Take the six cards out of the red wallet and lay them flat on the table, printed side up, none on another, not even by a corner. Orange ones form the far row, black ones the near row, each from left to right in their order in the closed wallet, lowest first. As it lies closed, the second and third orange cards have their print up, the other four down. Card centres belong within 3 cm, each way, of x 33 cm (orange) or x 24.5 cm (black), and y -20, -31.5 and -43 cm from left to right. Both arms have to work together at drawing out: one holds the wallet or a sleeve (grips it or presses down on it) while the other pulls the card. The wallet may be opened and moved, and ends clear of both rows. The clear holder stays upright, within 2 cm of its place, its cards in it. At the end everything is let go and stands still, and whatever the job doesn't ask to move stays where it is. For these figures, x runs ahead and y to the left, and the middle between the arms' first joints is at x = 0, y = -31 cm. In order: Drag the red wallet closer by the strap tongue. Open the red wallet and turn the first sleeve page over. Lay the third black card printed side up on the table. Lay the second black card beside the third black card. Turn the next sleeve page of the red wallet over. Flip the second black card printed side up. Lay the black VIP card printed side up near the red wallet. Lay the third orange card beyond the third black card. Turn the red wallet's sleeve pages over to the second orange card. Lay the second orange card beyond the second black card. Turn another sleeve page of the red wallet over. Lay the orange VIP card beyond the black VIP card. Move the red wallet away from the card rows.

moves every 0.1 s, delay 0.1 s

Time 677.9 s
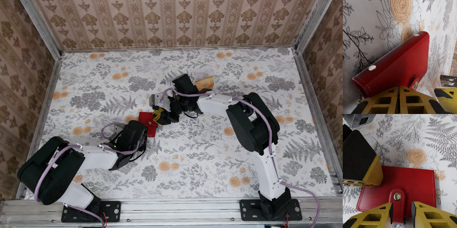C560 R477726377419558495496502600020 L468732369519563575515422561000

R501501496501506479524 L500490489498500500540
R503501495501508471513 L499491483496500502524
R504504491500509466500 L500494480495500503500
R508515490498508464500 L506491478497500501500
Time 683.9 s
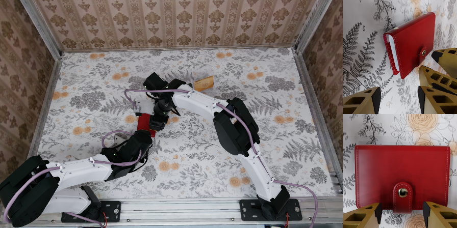C560 R476730375462592503507499600043 L470727355518566573517425564040

R500508500 L502498502
R500508500
R500508500
R500507500
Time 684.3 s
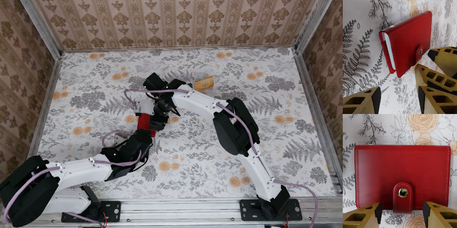C560 R476731375462593503507500600043 L471727355519565573516424563040

R500506500
R500504500
R500504500
R500504500
R500504500
R500504500
R500504500
R500504500
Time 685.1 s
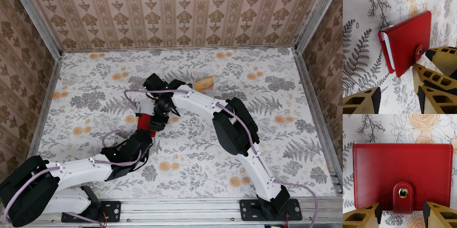C560 R476732374463593503507500600043 L471726355519565574516424563040

R499503500
hold
R498499501
R498499502
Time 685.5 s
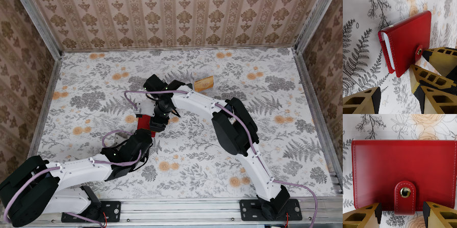C560 R477733374464593502507501600043 L471727355519565573516424563040

R498499502
R498498502
R498498502
R498498502
R498498502
R498498502500500501494
R498498502500500501494
R498498502500500501488
R498497502500500501488
R498496502501500501488
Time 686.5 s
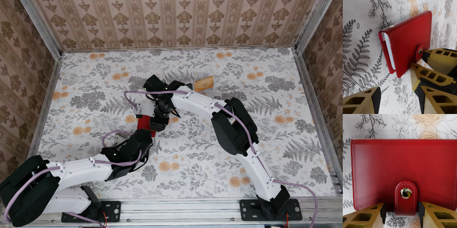C560 R477733374464593502507501600032 L471727355519565573516424563040

R498496502501500501488
R498496502501500501488
R498496502500500501489
R498496502500500501494
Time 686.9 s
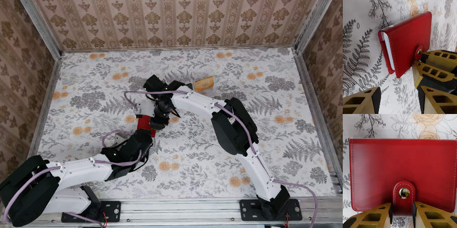C560 R477733374464593502507501600021 L471727355519565573516424563040

R498496502500499501494
R498496502500499501494
R498496502500500501504
R498496502
R498496502
R498496502
R498496502
R498496501
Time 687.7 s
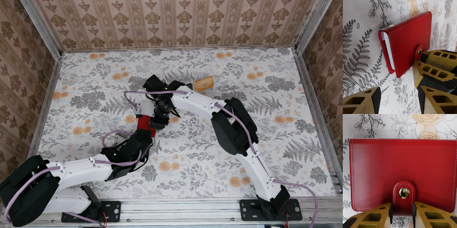C560 R477733374464593502507501600021 L471727355519565573516424563040

R499496500
R499496500
R499496500
R499496500
R499496500
R499496500
R500497501501498510500
R501498502501496520500
R501497501501494529500
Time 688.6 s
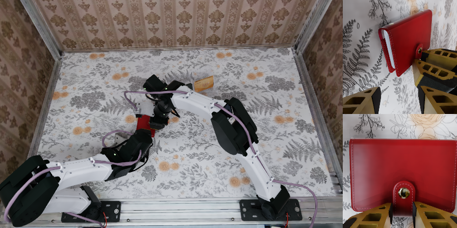C560 R476733374461592502507501600021 L471727355519565573516424563040

R500497502501492533500
R498496503502491534500
R493493504504490536500
R492492504506490536500
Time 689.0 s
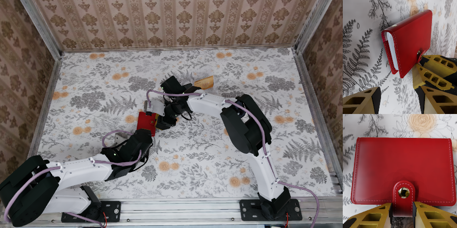C560 R479734375437578498505506600021 L471727355519565573516424563040

R493491504506490537500
R494490502506493537500
R495489501505495538500
R496489499503496538500
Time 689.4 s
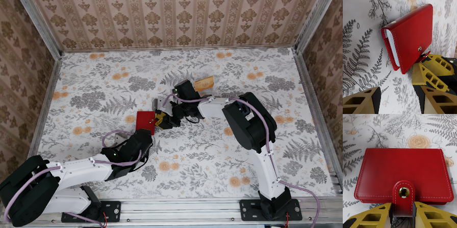C560 R478733376415553496498505600021 L471727355519565573516424563040

R497488498502497538500
R498489497502497528500
R500489496503498518500
R501490496502499509500
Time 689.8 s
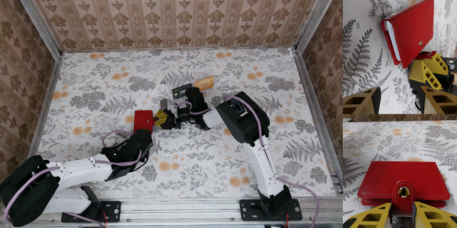C560 R477733377403525495496504600021 L471727355519565573516424563040

R502490496503499506500
R502493495502499504500
R503496494502499503500
R503497494502499502500
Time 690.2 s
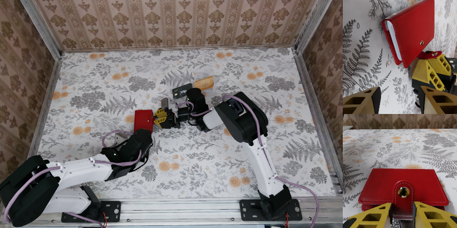C560 R477731378402520495496503600021 L471727355519565573516424563040

R504498495
R504498495
R504498495
R504498494
R504498494
R503498495
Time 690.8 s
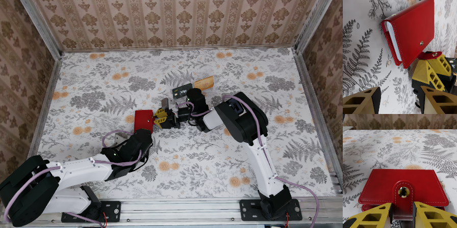C560 R477731378402520495496503600021 L471727355519565573517424563040

R502497496502499502500
R502497496
R502497496
R502497496
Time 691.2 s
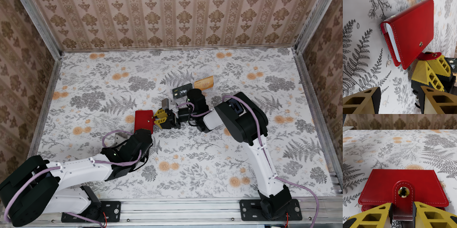C560 R477731377402520495496502600021 L471727355519565573517424563040

R502498496
R502498497
R502498497
R502498497
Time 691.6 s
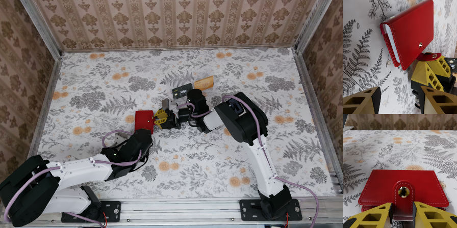C560 R477731377402519495496502600021 L471727355519565573517424563040

R502498497
R501498497
R501498497
R501498497
R502498498
R502498498
R501498498
R501498497
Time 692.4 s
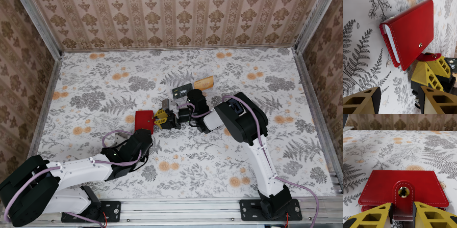C560 R477731377402519495495502600021 L471727355519565573517424563040

R501498497 L503504507
R501498497 L506508515
R501498498 L509510521501500499500
R501498498 L512508524502501497500
R501498498 L513503522503502495500
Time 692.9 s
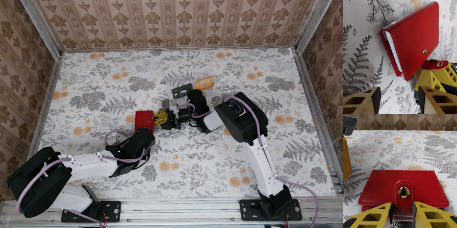C560 R477731377402519495495502600021 L471731359515566573518425564040

R500498498 L514499520502503495500
R500498498 L512497517501503495500
R501498498 L511496515501503496500
R501498499 L508496510500503497500
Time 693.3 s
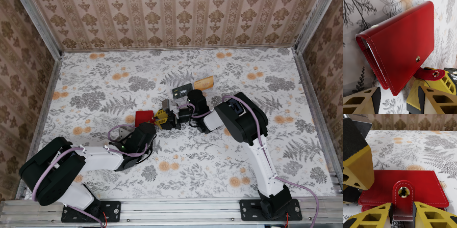C560 R477731377402519495495502600021 L473731366516564575516424562040

R501498499 L506494507499503497500
R500498498 L503490505499503497500
R500498498 L499486504498503498500
R500498498 L491483506498503498500
